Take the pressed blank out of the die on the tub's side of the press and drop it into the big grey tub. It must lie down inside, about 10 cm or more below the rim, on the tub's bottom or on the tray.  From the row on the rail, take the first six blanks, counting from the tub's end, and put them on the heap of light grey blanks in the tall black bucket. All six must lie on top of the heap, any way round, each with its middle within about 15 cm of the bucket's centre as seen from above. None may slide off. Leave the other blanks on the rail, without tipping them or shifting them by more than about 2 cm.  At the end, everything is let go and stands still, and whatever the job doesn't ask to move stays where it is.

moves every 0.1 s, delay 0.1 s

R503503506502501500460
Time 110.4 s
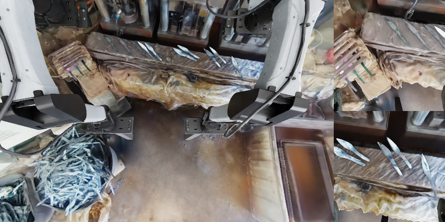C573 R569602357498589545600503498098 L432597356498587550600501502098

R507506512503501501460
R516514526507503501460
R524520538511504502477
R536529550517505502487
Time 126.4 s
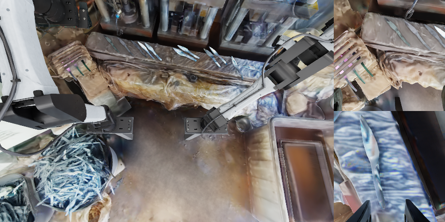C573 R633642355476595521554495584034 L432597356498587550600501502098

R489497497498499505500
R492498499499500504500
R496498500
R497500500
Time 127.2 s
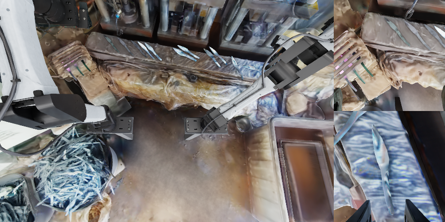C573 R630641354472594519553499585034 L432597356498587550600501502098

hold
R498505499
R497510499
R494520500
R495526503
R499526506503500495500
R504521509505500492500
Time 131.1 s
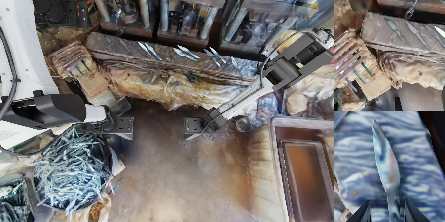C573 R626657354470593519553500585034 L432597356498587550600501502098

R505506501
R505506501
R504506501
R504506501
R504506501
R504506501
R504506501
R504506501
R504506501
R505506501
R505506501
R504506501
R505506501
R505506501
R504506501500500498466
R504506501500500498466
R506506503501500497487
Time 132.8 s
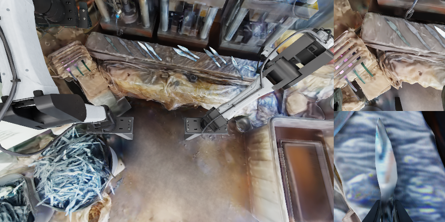C573 R625657353469593518553502585012 L432597356498587550600501502098

R507505503501500497490
R507505503501500497490
R507505503501500497490
R508501503501500497490
R508496502501500497490
R507482498501500497490
R506468495502500496490
R501453489501500497490
R492442483
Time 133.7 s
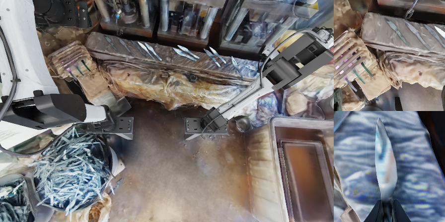C573 R626654354471594519553500585012 L432597356498587550600501502098

R488443480
R486447481
R488461485
R491472489
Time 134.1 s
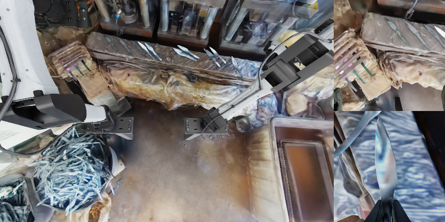C573 R624644350471594519553500585012 L432597356498587550600501502098

R494478491
R497479493
R497479493
R498481495502500497490
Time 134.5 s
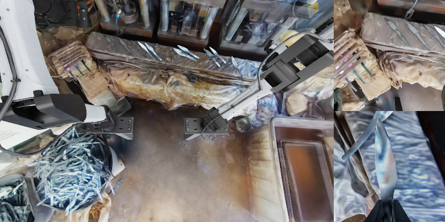C573 R623642349470594518553501585012 L432597356498587550600501502098

R498486496
R498493499
hold
R501503501
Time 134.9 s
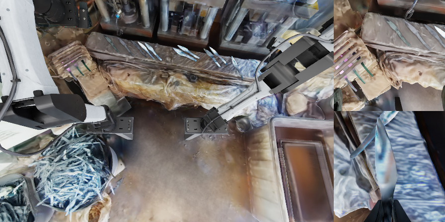C573 R623638348472594519553498585012 L432597356498587550600501502098

R502504501
R502503501
R501503501
R501503501
R501503501
R501503501
R501503501
R501503501
R494503505500499501490
R486502509501498502490
R464502517502496504490
R443501525503494505490
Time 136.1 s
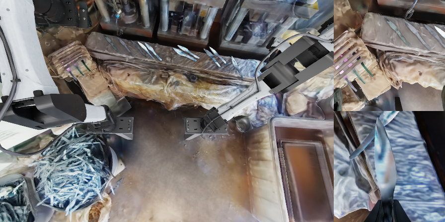C573 R620640349471594518551500586012 L432597356498587550600501502098

R419496528505492507490
R409489529508492507490
R403490520508493508490
R402494514506494508490
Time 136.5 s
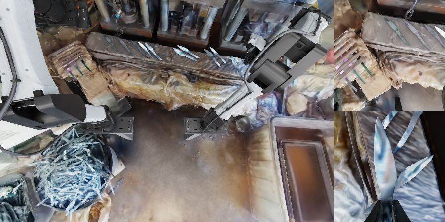C573 R592641356462591514538502592012 L432597356498587550600501502098

R402497506503495506490
R402498502500496503490
R403498495499497498490
R405498489498499495490
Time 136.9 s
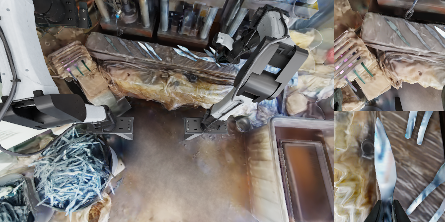C573 R558642354458591506524505597012 L432597356498587550600501502098

R411499479499502492490
R417501472500505491490
R424502461502508492490
R428501456505509494490
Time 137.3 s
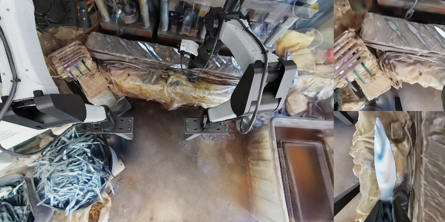C573 R527642342466594500514505599012 L432597356498587550600501502098

R437500449507511498490
R442499446508512502490
R450498442507512508490
R454497439506512512490
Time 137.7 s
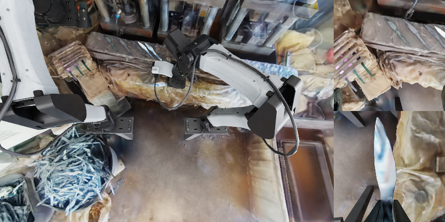C573 R508643318469595503510500600012 L432597356498587550600501502098

R454496440504509515490
R451494440502505516490
R444495441500498515490
R437496439499491514490
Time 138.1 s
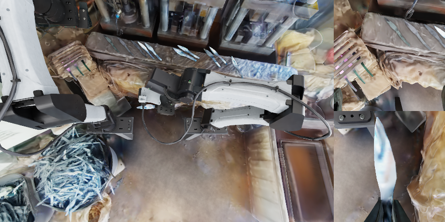C573 R496644294461592502502499600012 L432597356498587550600501502098

R435500433499485512490
R432497427499481513490
R430493425498481515490
R431492425497483515490
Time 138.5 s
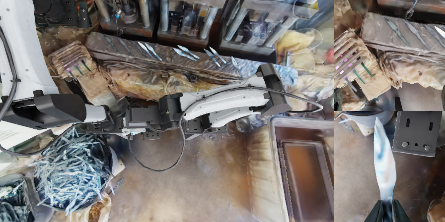C573 R481650269462592491478501597012 L432597356498587550600501502098

R423493436497490516490
R416493446497495516490
R402496463497503516490
R394500474497508516490
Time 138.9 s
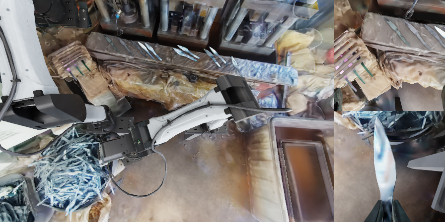C573 R460653251459590485467500594012 L432597356498587550600501502098

R392509483497511516490
R394517488497511516490
R400528494497512515490
R403535497497512515490
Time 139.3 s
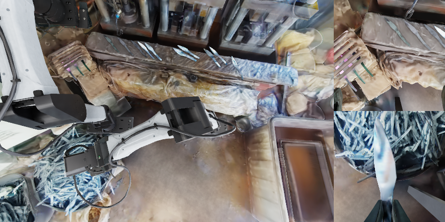C573 R430664244451586488474499597012 L432597356498587550600501502098

R413541500497512515490
R420544501497512515490
R436543502497510514490
R445540502497509513490
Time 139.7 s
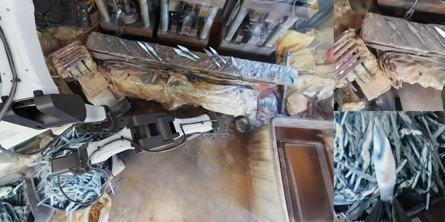C573 R408685244445583492484499599012 L432597356498587550600501502098

R459530501498506512490
R466522500498505511490
R474512499498504510490
R476506499498503510490
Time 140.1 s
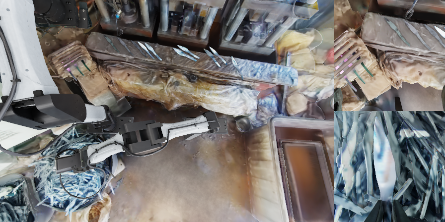C573 R401699244444582493487499599012 L432597356498587550600501502098

R479501499498503510490
R480498500499503509490
R482495500499503509490
R483493500499503508490
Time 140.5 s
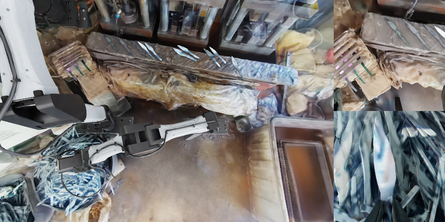C573 R400702244442581493487499599012 L432597356498587550600501502098

R485492501499503508490
R485491500499503508490
R486492501499503508490
R486492501499503507490
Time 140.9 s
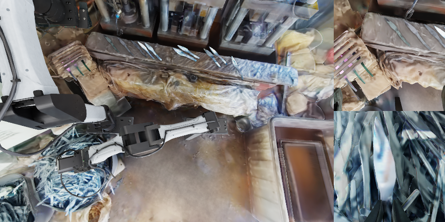C573 R399702244442581493487499599012 L432597356498587550600501502098

R486492500499502507490
R488493500499502506490
R491494500499501505490
R494495500499501503490
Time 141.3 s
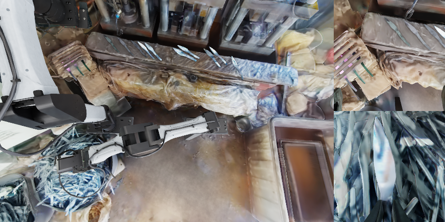C573 R397701244438578493489499599012 L432597356498587550600501502098

R497497500
hold
hold
hold
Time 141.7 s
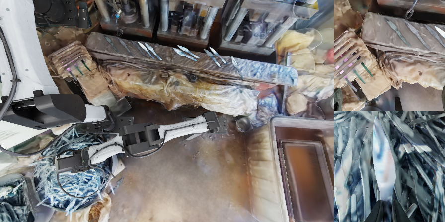C573 R396700244437577493489500599012 L432597356498587550600501502098

hold
R500500500500500500516
R501501500500500500516
R500501500500500500513
hold
R502502501
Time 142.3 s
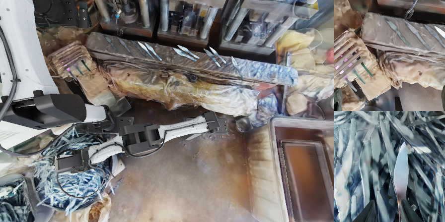C573 R395700244436577493489500599026 L432597356498587550600501502098

R502502500
R502497501
R503492501
R506479501
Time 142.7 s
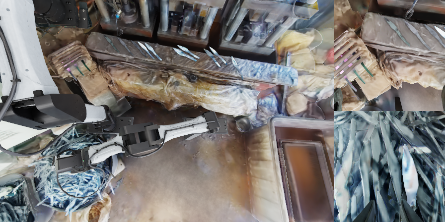C573 R395700244436577493490500599026 L432597356498587550600501502098

R509466502
R516442500500498500507
R517417498500497502507
R528404495500495502500
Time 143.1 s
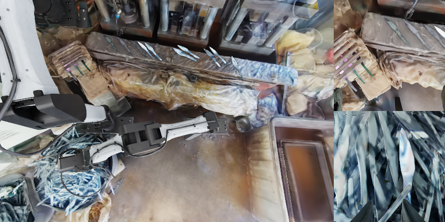C573 R402695246441580495490499599032 L432597356498587550600501502098

R537404493500493501500
R555418495500491497500
R567432493501489495500
R578445494501488493500
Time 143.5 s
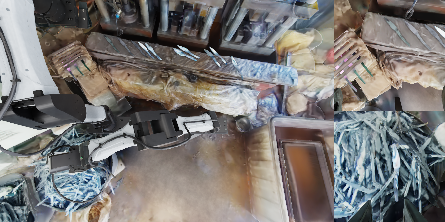C573 R414668247440579493486499599032 L432597356498587550600501502098

R583451495501488493500
R586457498501488493500
R587462501501488493500
R589471505501488494500
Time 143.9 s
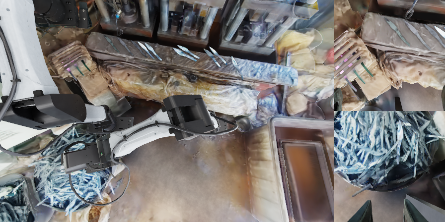C573 R439654249445583489478498598032 L432597356498587550600501502098

R591479509501488493500
R584486521501493493500
R575489530500497494500
R561490547500505495500
